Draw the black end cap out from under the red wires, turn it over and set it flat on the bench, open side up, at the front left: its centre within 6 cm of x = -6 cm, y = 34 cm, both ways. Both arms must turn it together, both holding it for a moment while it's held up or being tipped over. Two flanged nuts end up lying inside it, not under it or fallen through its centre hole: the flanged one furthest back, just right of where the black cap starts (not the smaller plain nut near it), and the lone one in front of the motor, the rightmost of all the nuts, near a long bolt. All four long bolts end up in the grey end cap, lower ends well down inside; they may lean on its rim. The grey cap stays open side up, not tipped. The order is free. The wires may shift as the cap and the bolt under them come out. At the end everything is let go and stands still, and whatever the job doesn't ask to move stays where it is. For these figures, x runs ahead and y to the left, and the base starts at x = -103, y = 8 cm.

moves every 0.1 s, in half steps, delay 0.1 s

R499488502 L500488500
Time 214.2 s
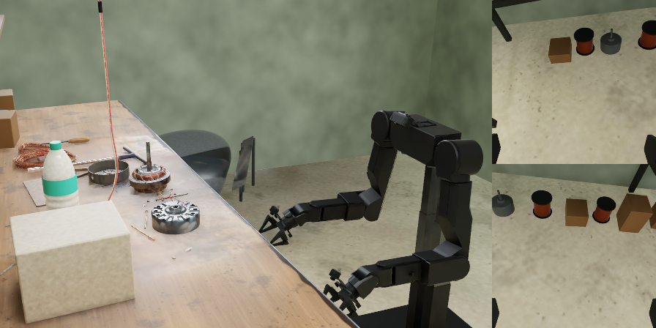C520 R521766770418553480469487594099e630743814 L565768645422554467469513594099e679743676

R498472499497498501500 L497476501502504501500
R495436502495498502500 L495440502502508505500
R493404508492496504500 L498414495502510507500
R487372514490496509500 L496382488501512511500
R482354517492496512500 L492366487501512511500
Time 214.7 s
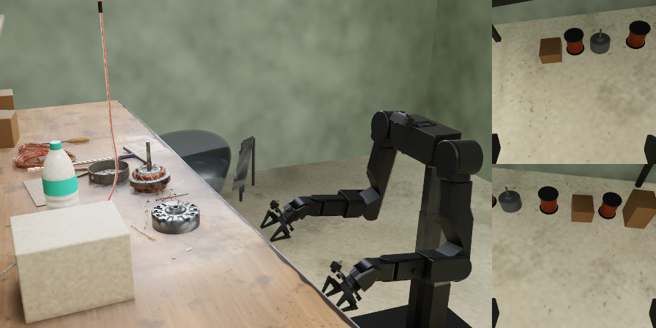C520 R523758770421557477466491594099e629743816 L566759647421556474475509596099e680742673

R481344512489496513500 L487352487500512513500
R483344513489496513500 L486352491500514513500
R487348514492496512500 L492358491500514513500
R489350513492496512500 L495362490500514513500
R491350514492496512500 L495362490500512513500
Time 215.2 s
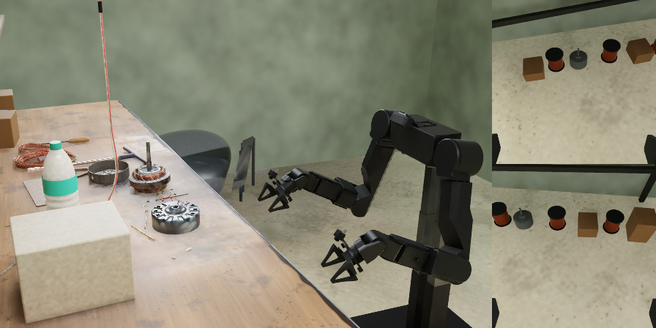C520 R520727773421554470463496593099e619739819 L565729647416553488487502599099e674738662

R493352514490496509500 L494362492501512511500
R501354515493496508500 L497364501499514508500
R509354516498496506500 L502366507498514506500
R521358513501496503500e411434533 L508372520497514503500
R525356513502498501500e397360634 L513374530494516500500e451430422
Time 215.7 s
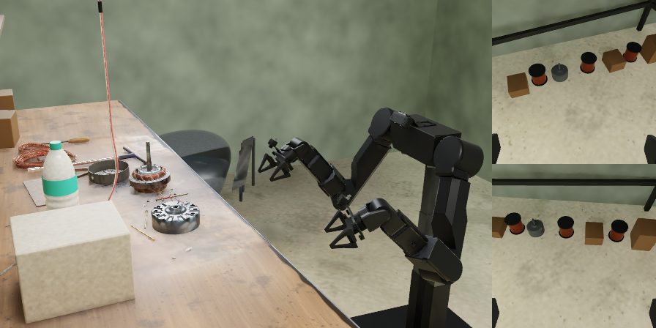C520 R521697776424555465460502591099e602728823 L565699648415552501500498600099e663729650

R532362511509494499500 L515376541494518498500e457408405
R536370525522494499500 L520382541488516492500
R538370511513494498500e449254616 L518382551492518493500
R541376504514494496500e475274574 L522386548486520493500e492312381
R542378512515496494500 L524388542486518491500e493312411
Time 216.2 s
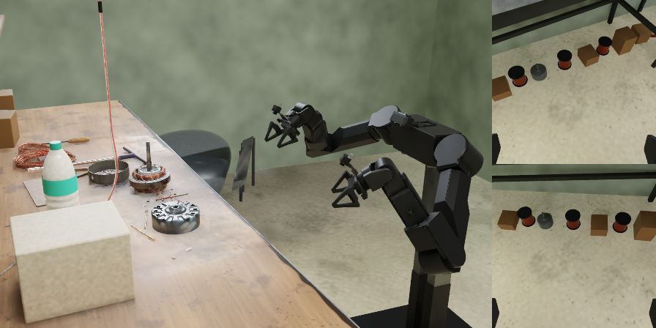C520 R529665780431563465458504591099e584679855 L569670660420557515515495599099e653701627

R542380512511494493500 L524392542487516489500
R543384517511496491500 L523394550490516492500
R543386523511498487500e559334525 L525402555491518490500
R536394529510502491500 L533408552489518490500e504342489
R530406529507504492500 L536406550491514490500
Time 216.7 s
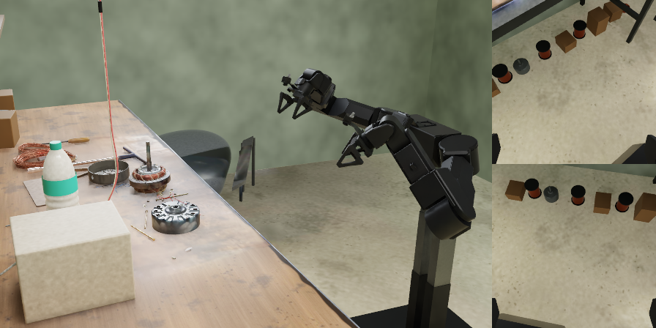C520 R543634783441574468452500588099e590634863 L577642676432568527536498593099e650658614

R519448517505502491500 L523432531492508491500
R504466512503502499500 L511456525496508494500e503428510
R504486501 L502478518498504493500e504450508
R504488499 L502480513498502495500
R507482498500500500500e522470499 L502476511
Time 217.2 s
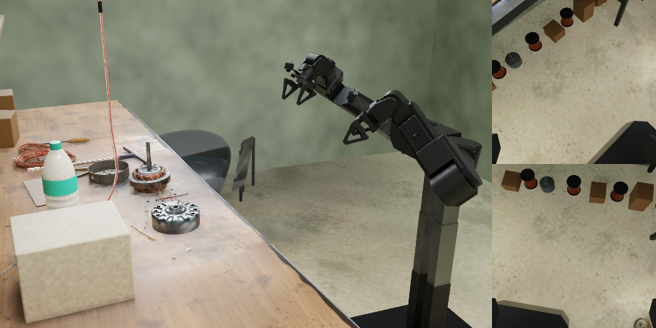C520 R545628786445578471453500588099e598622864 L582632682437572528540500591099e652638615

R505486498e522468499 L502484513499504497500e508464507
R502486501 L502486513499506497500e517458506
R502492494 L501484503
R503494492 L501486498501498496500
R503494492e520472496 L502488501e517466506
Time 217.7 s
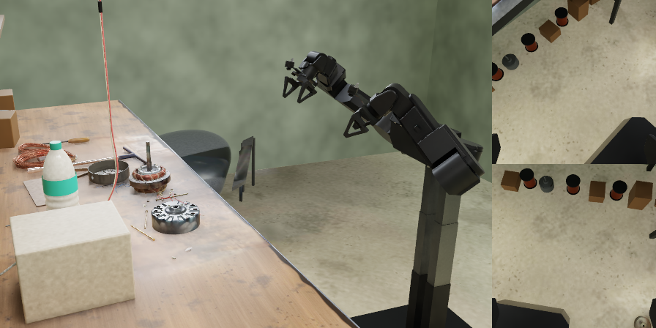C520 R546627787445578471454500589099e601618865 L583628686439573530544501590099e653631616

R503494492e524468498 L499488502501500498500e525460507
R502488501 L499490491
R501492496 L497496490
R502494494 L498498495
R502492494 L498500495
